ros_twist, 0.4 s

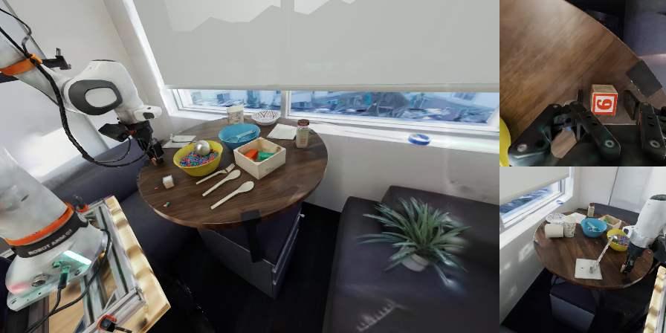R 319 105 21, -1 0 -100, -19 98 0, 55. Camera 215 -587 373, 52 60 -60, 70 -71 -10

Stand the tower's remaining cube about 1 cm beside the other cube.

twist: {linear: {x: -0.009, y: -0.063, z: 0.120}, angular: {x: -0.01, y: -0.01, z: -0.36}}
gripper: {position: 0.056}
